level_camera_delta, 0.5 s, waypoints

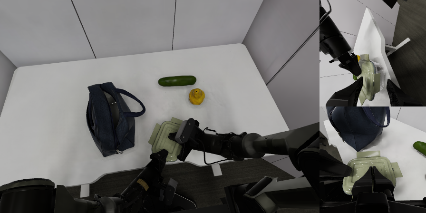R 46 617 210, -71 61 34, 43 -1 90, 0. L 14 639 133, 48 55 68, -22 83 -51, 57. Camera 688, 0 88 48, 100 0 0

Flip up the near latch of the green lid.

R517522489494500490501 L504498511500501500501
